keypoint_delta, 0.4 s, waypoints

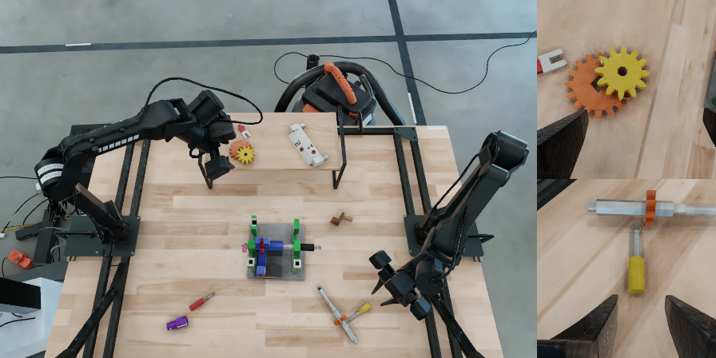R 280 992 113, -57 72 -40, -57 1 82, 31. L -129 826 468, 47 88 9, 25 -3 -97, 79. Camera 1042, -2 90 43, 100 2 0

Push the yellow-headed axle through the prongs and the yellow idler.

R500500500503500496498500504 L504489509511505546450499529
